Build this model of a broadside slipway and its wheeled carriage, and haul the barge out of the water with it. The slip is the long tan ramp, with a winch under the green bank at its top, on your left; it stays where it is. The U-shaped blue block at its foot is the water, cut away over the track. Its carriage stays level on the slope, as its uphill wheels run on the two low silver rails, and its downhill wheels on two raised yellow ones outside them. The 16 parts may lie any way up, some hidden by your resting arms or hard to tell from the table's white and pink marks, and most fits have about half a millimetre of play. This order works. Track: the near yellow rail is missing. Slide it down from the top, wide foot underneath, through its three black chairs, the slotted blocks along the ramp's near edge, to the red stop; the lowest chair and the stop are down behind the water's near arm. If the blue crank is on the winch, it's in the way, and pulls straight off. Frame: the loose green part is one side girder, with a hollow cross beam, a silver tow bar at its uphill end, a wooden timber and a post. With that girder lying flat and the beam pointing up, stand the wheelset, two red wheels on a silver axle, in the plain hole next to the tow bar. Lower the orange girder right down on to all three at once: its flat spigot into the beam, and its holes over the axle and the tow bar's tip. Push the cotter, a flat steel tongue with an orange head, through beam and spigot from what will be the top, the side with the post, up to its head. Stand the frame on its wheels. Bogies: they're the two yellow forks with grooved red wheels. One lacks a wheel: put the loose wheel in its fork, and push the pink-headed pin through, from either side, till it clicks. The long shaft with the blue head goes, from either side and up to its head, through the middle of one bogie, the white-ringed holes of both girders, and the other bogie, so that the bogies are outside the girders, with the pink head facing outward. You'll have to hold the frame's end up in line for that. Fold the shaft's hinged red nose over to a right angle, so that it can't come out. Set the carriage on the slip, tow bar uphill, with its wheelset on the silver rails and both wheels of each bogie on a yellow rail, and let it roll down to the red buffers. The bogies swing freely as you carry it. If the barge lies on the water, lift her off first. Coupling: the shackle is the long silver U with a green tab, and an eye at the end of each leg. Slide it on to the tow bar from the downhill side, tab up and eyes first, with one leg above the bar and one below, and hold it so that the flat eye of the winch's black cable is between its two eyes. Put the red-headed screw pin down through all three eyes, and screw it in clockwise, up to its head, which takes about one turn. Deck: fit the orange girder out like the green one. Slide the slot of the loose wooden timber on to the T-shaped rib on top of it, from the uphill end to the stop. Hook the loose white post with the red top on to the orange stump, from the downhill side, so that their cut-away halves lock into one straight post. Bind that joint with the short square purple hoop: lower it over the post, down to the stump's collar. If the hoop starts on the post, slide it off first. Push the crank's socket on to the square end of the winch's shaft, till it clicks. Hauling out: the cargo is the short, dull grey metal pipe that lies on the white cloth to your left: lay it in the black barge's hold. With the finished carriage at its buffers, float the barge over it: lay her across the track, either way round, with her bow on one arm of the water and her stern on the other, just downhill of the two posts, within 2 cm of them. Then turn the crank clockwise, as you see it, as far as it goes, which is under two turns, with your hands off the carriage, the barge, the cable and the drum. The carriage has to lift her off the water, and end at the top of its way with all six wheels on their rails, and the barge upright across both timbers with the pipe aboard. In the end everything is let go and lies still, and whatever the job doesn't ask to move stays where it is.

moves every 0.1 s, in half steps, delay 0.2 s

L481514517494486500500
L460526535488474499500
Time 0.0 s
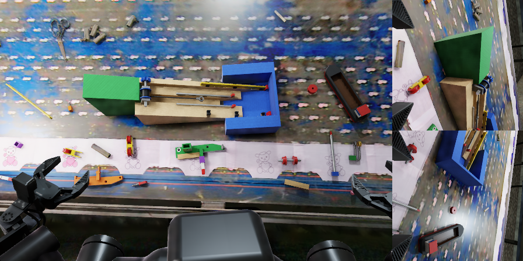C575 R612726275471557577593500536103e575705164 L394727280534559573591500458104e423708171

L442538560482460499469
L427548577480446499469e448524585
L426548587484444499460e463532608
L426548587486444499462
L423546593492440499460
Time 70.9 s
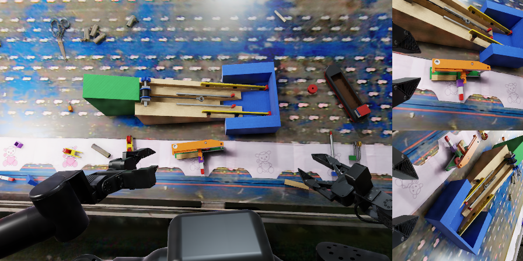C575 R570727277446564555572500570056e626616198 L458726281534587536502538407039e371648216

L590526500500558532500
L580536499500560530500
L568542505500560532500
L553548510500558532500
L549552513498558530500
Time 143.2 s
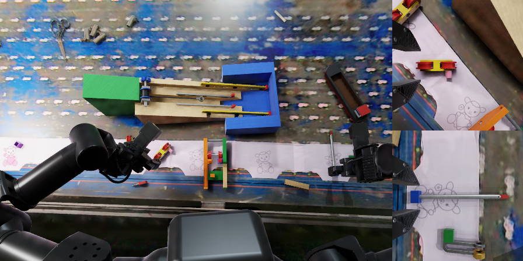C575 R610770273501600498600499498037e621627242 L446759287515598516574499433045e377672235

L500498504
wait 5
R500502500
R500506498
R500506498
R500506500
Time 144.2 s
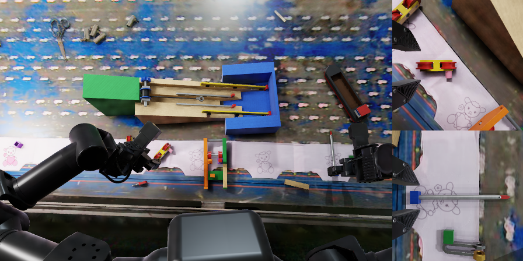C575 R610771273500600498600500498037e621628243 L446759287515597516574499433045e377671236

R500508502
R500506502
R502506500
R502508502
R500508500502500498500
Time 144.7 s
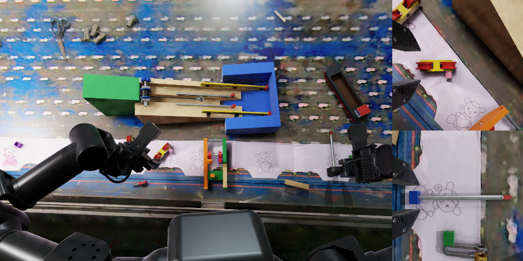C575 R610772273500600498600500498037e621629243 L446759287515597516574499433045e377671236

R500506500
R498508498
R500506498
R502506500
R504506502
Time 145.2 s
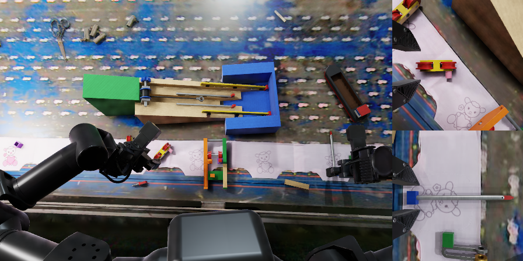C575 R610774272500600499600500498037e622630243 L446759287515597516574499433045e377671236

R502508502
R500506502
R500506500
R502504500
R502504500
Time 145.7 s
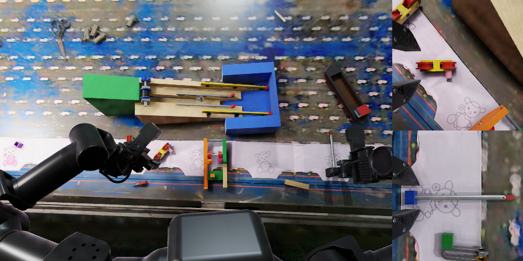C575 R610776273501600499600499498037e621631244 L446759287515597516574499433045e377671236

R500506502
R500506502
R500500500
hold
R500498500
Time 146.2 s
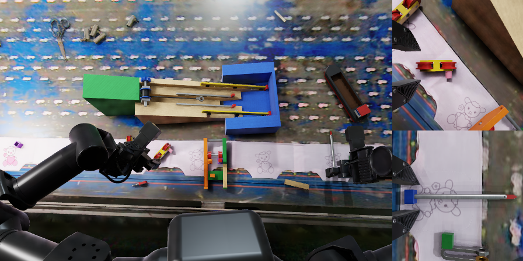C575 R611776272501600499600499499039e621632244 L446759287515597516574499433045e377671236

R500496500
hold
hold
hold
R500494502498498500500
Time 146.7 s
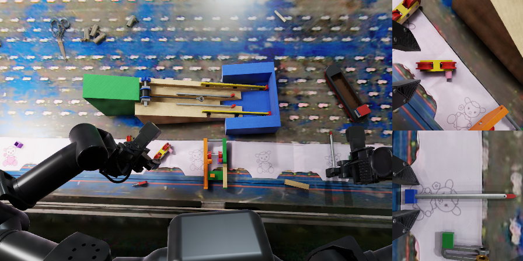C575 R611776272501600499600499498039e622631244 L446759287515597516574499433045e377671236

R500490504
R499492508500500498470
R499496508500500498470
R500498504500500500478
R502498502500500500489
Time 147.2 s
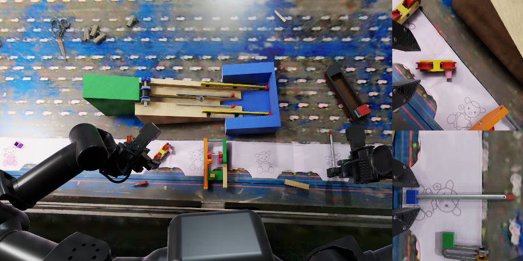C575 R610775273501600498600499499021e621631244 L446759287515597516574499433045e377671236

R502500500500500498489
R502500502500500498489
hold
hold
hold
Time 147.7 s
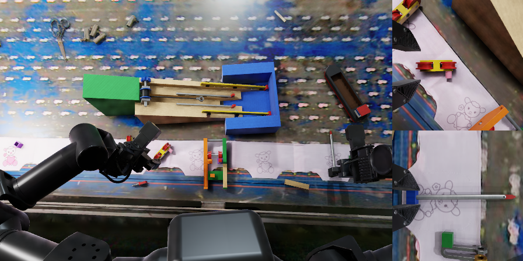C575 R610775273501600498600499499021e621629243 L446759287515597516574499433045e377670235

hold
R500478502 L522480500506492494500
R500456502500498502490 L544460499511484487500
R481418507505492514490 L571434495518476477495
R465390510510486525490 L584418496522468473495
R445382514514486531490e506426418 L593414488520468469489
R431386515516486531490e499436424 L595416488518470467491
R411402516516484531490 L593414486516470465489
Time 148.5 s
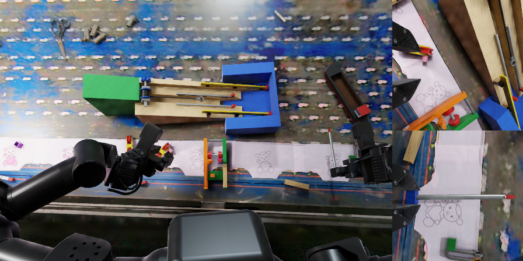C575 R603755272486599501599514507021e621618234 L465741289528588537587493452040e374669230

R401414513516484531490 L597414487517472461493
R387432510516484531490 L599414485517474459491
R381444510518484531490 L602416481513476459494e545604493
R373456509518484531490 L584436480506484466500e549602493
R371464509518486533490 L565452484504488472500
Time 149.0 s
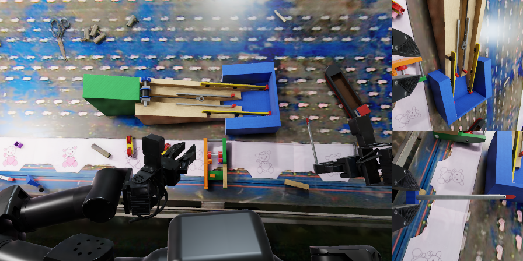C575 R577736275458590510589539524021e622611222 L487718289540568561591470473026e377676228

R365470507520486533490e531558482 L533478492503494486500
R363476507520486533490e535578488 L517494491498500494500
R361484507520486533490 L502500496
R363490507522488532490
R362498503520490533490
